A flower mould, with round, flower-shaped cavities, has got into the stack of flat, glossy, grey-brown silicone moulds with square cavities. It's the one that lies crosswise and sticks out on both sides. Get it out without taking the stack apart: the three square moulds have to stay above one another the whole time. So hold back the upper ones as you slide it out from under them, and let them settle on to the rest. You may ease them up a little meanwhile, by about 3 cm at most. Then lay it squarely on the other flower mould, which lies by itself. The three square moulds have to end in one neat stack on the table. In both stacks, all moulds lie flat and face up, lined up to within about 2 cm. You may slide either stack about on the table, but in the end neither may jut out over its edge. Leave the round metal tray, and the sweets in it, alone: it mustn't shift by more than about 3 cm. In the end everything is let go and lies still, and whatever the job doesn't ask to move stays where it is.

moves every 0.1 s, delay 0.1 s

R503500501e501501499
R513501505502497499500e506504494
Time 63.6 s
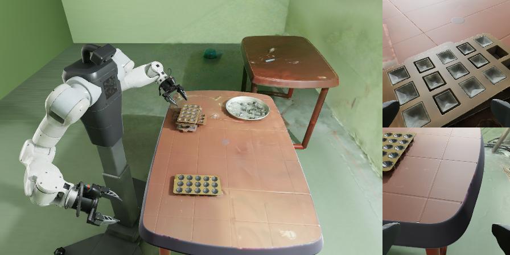C537 R439700386581558510512501401083e343679442 L490700578564558449437502422083e377677580

R527502511503494497500e512507488
R538505516504492496500e518510483
R547505523505489496500e524511478
R553504528505487496500e530511473
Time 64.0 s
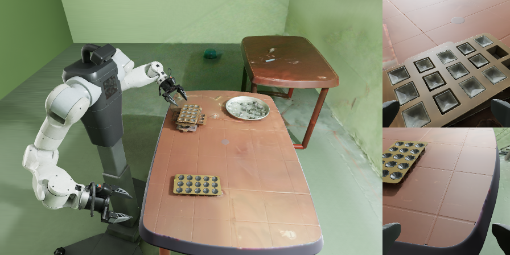C537 R451701391582554520522504402083e349682436 L490700578564558449437502422083e377677580

R557503532504485497500e534509470
R557504536503483499500e538506467
R555504537501483501500e541502465
R551506536499483503500e541498465
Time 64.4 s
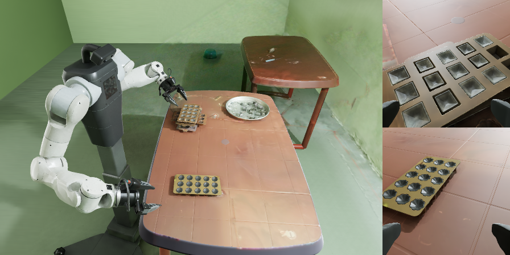C537 R473702405577550541543507410083e362685423 L490700578564558449437502422083e377677580

R545508534497484505500e541493465
R537511527494485506500e539489467
R529514520492487507500e536485469
R523517510490489509500e533481471
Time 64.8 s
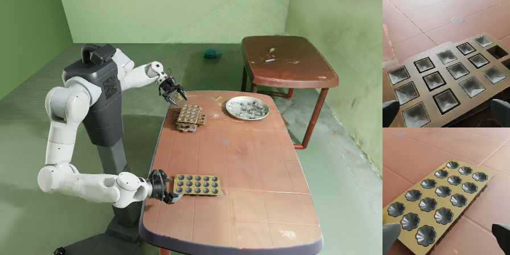C537 R490705418562558553562506422083e378681410 L490700578564558449437502422083e377677580

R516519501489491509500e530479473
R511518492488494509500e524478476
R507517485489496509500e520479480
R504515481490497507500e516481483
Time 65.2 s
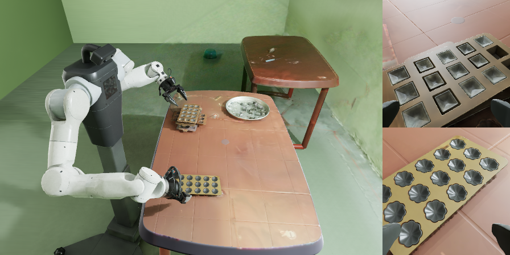C537 R496712418548573549570502429083e389673399 L490700578564558449437502422083e377677580

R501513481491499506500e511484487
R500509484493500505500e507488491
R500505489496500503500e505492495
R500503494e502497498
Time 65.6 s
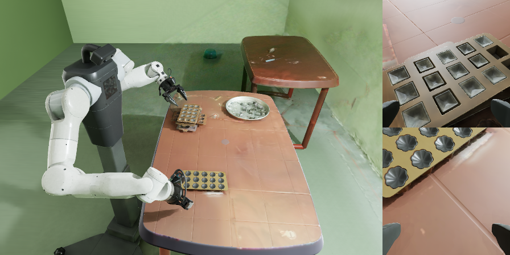C537 R497716411541581542571500430083e393667394 L490700578564558449437502422083e377677580

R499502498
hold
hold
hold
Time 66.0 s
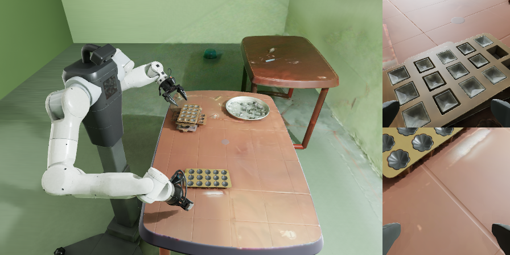C537 R497717411541582541571500430083e394667394 L490700578564558449437502422083e377677580

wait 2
R503504503 L499500501495497503500
R507506507 L497499502491494506500
R510506509500499500500 L497499503489493507500
R511505508 L497499503489492507500e497495505
R511505509500498500500 L497499503489492507500e496494505
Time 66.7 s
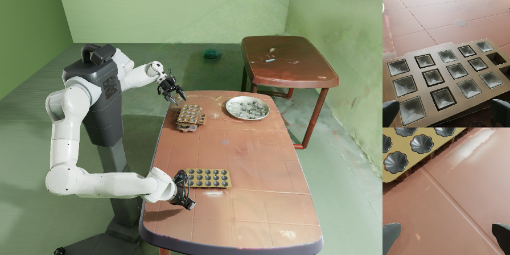C537 R499719413540582541572500430083e396668395 L489699579564556447444486418083e377677580

R511506509 L495501504490493508500
R510506509 L496500504489493508500
R510505509 L497499504489493507500
R510505509500499500500 L497499503489492507500
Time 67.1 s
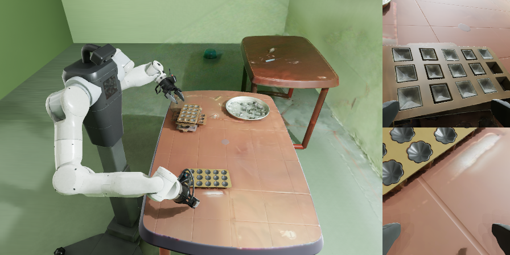C537 R503722417539582542573500432083e401670397 L487699580563555445456467417083e376676581

R511505509 L497499503489492507500e496496502
R510505509500498500500 L497499503490493507500e496494504
R510505509 L495502504490493508500
R508504511 L496500504489492507500
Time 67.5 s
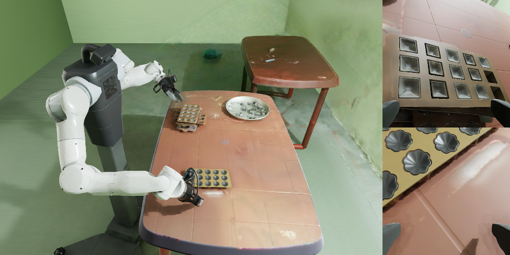C537 R507724421538582543574500433083e405671400 L485699581563552443470449419083e375675582

R506502513 L497499504489492507500
R504501514 L495502503490493508500
R503499515 L494504503490493509500
R502498517 L495503503490493509500e490474517
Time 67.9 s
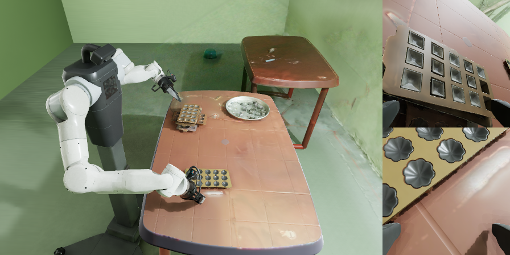C537 R509725425538582542574501433083e407672402 L485698582565549442484434427083e371668587

R501498518 L495503503490493508500
R501498519 L495503502490493508500
R502498518 L495502502489493508500e495480510
R503499518 L495502502489494508500e495481510
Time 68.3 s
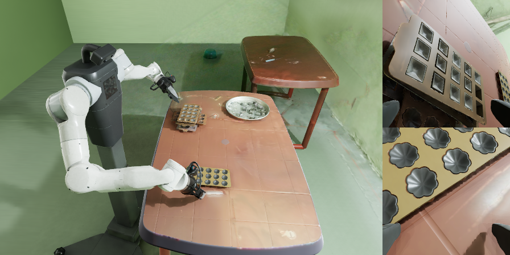C537 R509725430538582542574500433083e407673403 L483698583566547441498423436083e369661591

R503499518 L495503502490493508500
R503498518 L496502501490493508500
R503498517 L496501501489493507500e496481508
R503498518 L496503501490493508500e497474512
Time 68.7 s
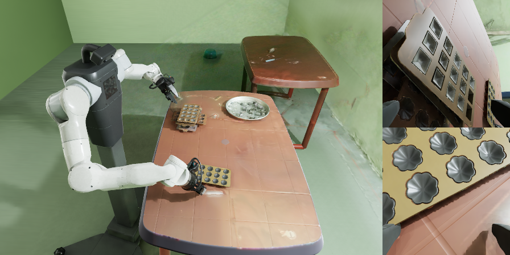C537 R510725436538582542574500433083e409675405 L482698583567544441514413452083e367655593

R504497517 L495505501490493509500
R505497517 L495503500491493507500
R505497517 L495503500492492506500e495479505
R506497517 L493505497495491503500e489482497
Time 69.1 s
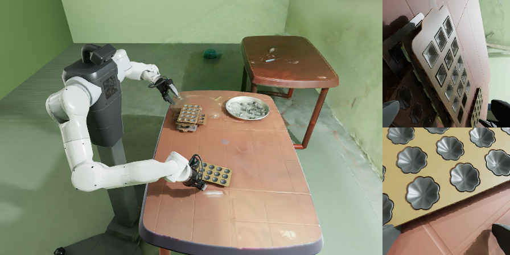C537 R511726441538582542574501433083e410676407 L481698583569543441527410466083e366648596

R506496517 L491507495499491501500
R506496516 L492506493499491501500
R507497515 L494505491499492501500
R507497516 L495505490499493500500
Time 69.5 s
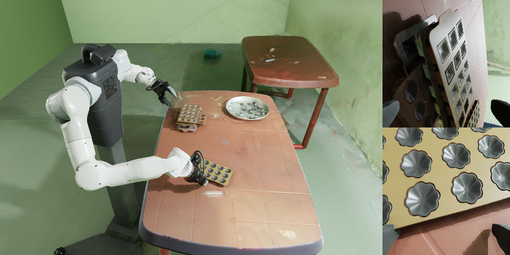C537 R513726448538582543574501433083e412677410 L478701582576542451534409475083e360644591

R507497515 L495506491500493500500e487511477
R507498513 L496506491500493500500e488513475
R508499513 L498504491499493499500
R507499512 L497505491499494500500
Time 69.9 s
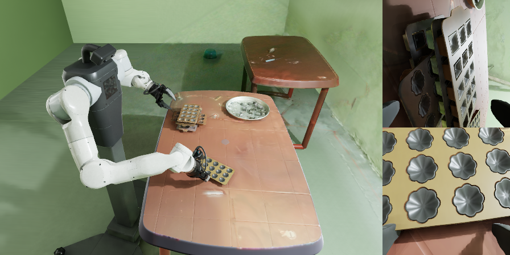C537 R516725454538582543575500433083e415678413 L475704579581542459537409479083e354647582

R506498510 L496505491499494500500
R501494502 L496505491500493500500e491513470
R497491496 L496505492500493500500e492515467
R498491497 L500501494499496499500
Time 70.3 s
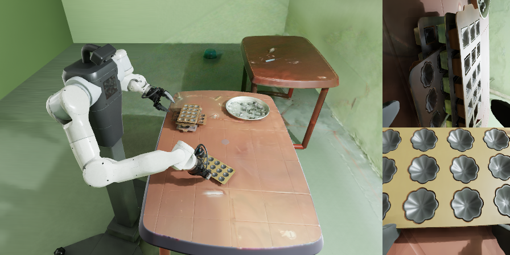C537 R517724456538582542574500433083e417678414 L473706576584543468539410483083e351649573

R498490500 L499502495499497500500
R497489499 L498504495500496500500
R498489499 L498503494500496500500e497507478
R499489500 L498502495500496500500e497508477
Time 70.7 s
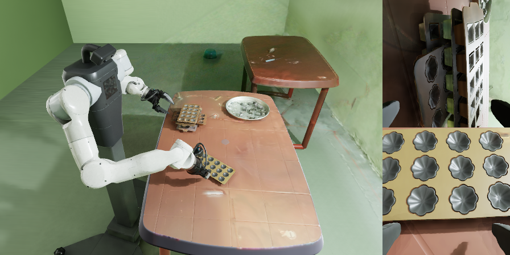C537 R515721454538582542574500433083e416677412 L473708574586543472540410486083e349651566

R500488501 L499502495500496499500
R501488500e500501502 L499502495499496500500
R501489501e500502503 L499501496499497500500
R500491503 L499502496500498500500
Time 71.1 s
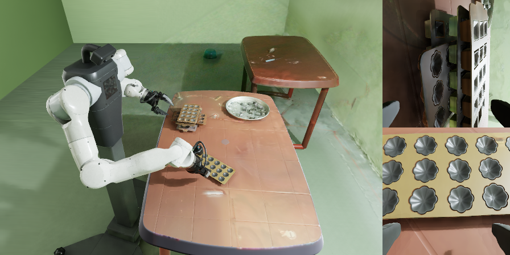C537 R515719453538583542574500433083e416677412 L472709572588542477541409488083e348653559

R500492502 L498502497500497500500
R500492501 L499501497e499501488
R501492500 L499501497500498500500
R501492501 L499501497
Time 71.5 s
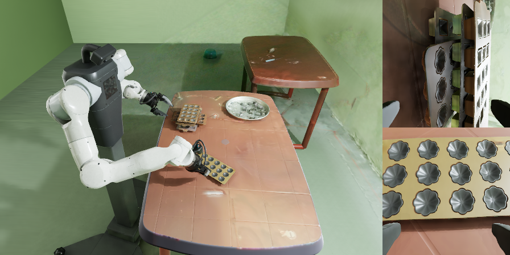C537 R515717454538582543574501433083e416677412 L471710571588543480541409490083e348653555

R501492501 L499501497500498500500
R501493501
R501493501 L499501498500499500500
R501492501 L499502498500498500500e498495502
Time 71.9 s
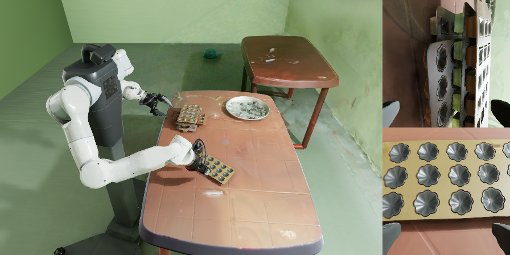C537 R515715453538582542574501433083e416676411 L471710570589543482542409491083e347653553

R501491501 L499501498e498494502
R501492501 L499501497500499500500
R500492501e500503503 L499501498500498500500
R500492501e500503504 L499501498
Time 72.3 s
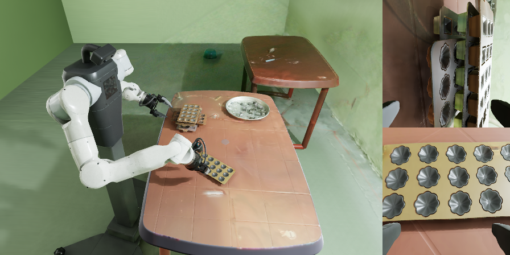C537 R514714453538582542574500433083e416676411 L470711569589543484542410492083e347652552

R500493503 L499501498500498500500
R500494502 L499501498
R501495502 Le498495505
R501496501 Le498495507
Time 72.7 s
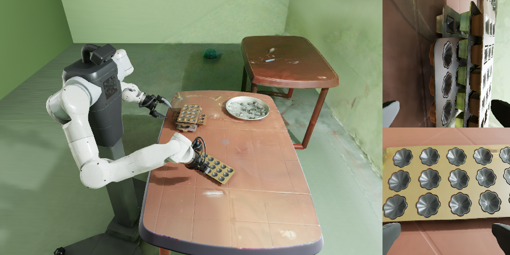C537 R514712453538582543574501433083e416676411 L470712569589543486542410493083e347651550

R501497501
R501497501
R501497501
R501497501
R500498501
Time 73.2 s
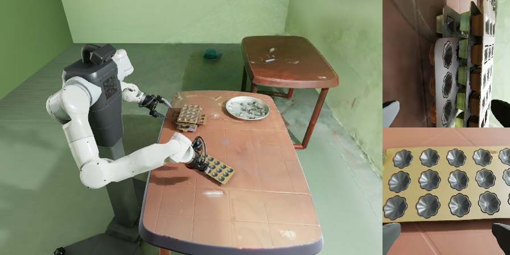C537 R514712453538582543574500433083e416676411 L470712569589543486542410493083e346650552

hold
hold
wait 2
R501499503500499499500e501500500
R503495511501497497500e503499501
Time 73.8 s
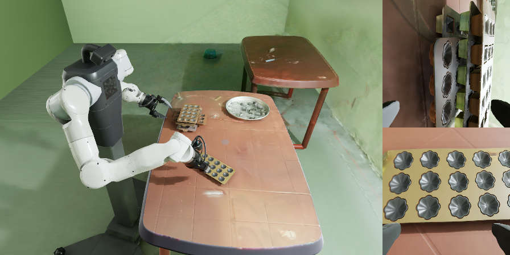C537 R515711453538582543574500433083e416676411 L470712569589543486542410493083e346650552

R506488524502494495500e508497501
R509482536502491494500e513494502
R509476547503488492500e517492503
R507472556504487490500e518490503
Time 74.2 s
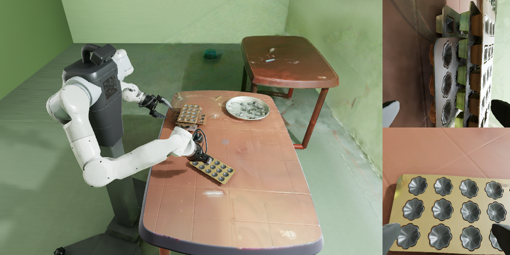C537 R517706464540578549580497441083e420674412 L470712569589543486542410493083e346650552

R504469563504486489500e520488503
R499467570505484489500e523485504
R493465574506483490500e524483505
R486466574506484491500e525481505
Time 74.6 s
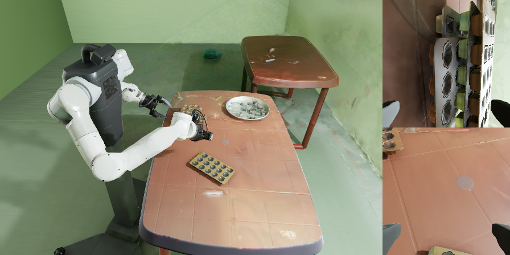C537 R518692491539567563590488457083e428669414 L470712569589543486542410493083e346650552

R479468574507484492500e524479505
R472473572507485493500e524477505
R467479567506486495500e523474506
R462485560505487498500e523473507
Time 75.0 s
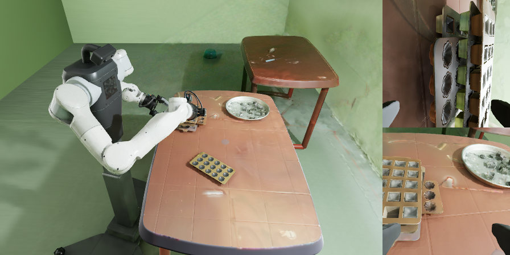C537 R511681518532556576595483473083e437662416 L470712569589543486542410493083e346650552

R462492552504490500500e521471507
R462500543502492502500e519470507
R464507534500494504500e518470507
R469513525499497505500e515470507
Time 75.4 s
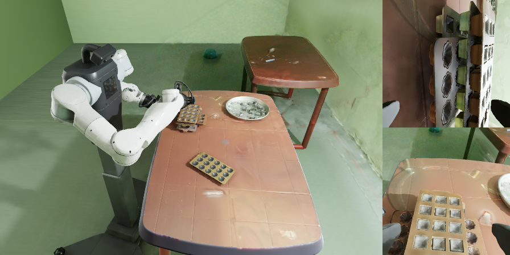C537 R493676543519550585598486487083e446649419 L470712569589543486542410493083e346650552

R474519516497500505500e513471507
R479523508495502506500e511472507
R484525501495504506500e509473506
R490526495494505505500e507475505
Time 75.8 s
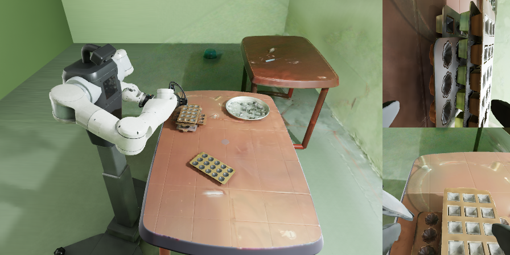C537 R483684549515554583599495485083e451638422 L470712569589543486542410493083e346650552

R493526491493505504500e506478505
R497522490494506503500e504482505
R499519490495505503500e503485504
R499514491496504502500e502489503
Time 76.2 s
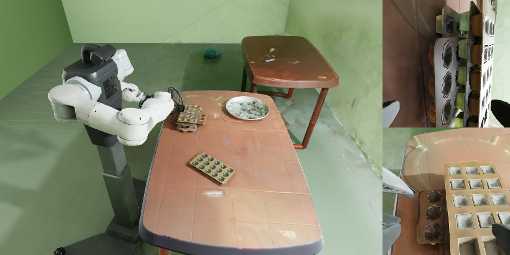C537 R481693546518562577597499477083e453630423 L470712569589543486542410493083e346650552

R501508494497502501500e501493501
R499504498e500497501
R501502499
R502501499
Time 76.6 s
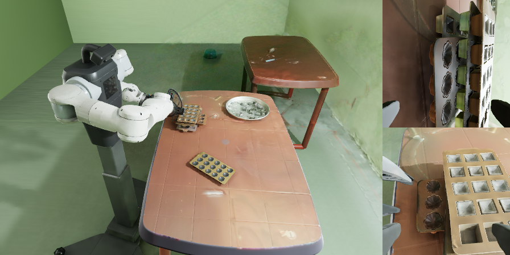C537 R481696544519564574597500476083e454627424 L470712569589543486542410493083e346650552

R502501499
R502501499
R502501499
R502500499
R502500499
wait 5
R501501503501507503500 L503503500500500501460
R501502507501514507500 L506507500500500502460
R494502511501515509500 L507508500500500502468
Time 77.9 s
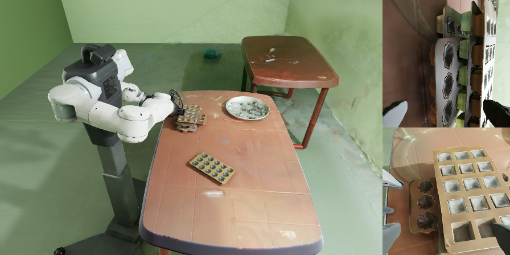C537 R483696544524565572594503467083e454629425 L471712569589544486543410493059e347651553

R492500512501514509500 L506508501500501502487
R492500511501514509500 L507508501500501503500
R493500511501514508500 L507508502501500503500
R493500512501514508500 L508507501501500502500
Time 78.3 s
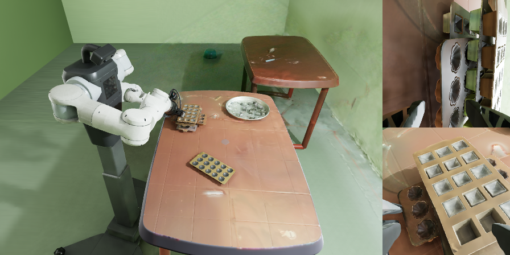C537 R483698547532568566582514445083e455635429 L474715569587547486546412493037e349655556

R493500512501514508500 L507508500501501503500e506508511
R495500512502514509500 L508506500e506508511
R498501510502515509500 L509505500
R499501510501516508500 L509504499
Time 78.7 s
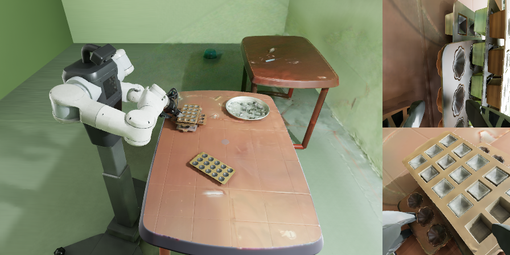C537 R482698550537572559566524429083e455640435 L477718569586549485548413491037e351658559

R498500510501515508500 L509504499
R498500510501515508500 L510503499
R499501510501515508500 L510502499
R498501510501515509500 L510501498
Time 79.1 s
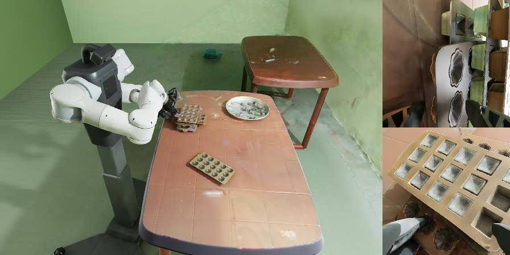C537 R482699553542576550544531416083e455645443 L481719568586549485549413491037e353662560

R499501509501516509500 L509502498
R500501510501516508500 L505502499500500501463
R499501510501515509500 L502501500500500501463
R499501509501515509500 L502498500500500500475
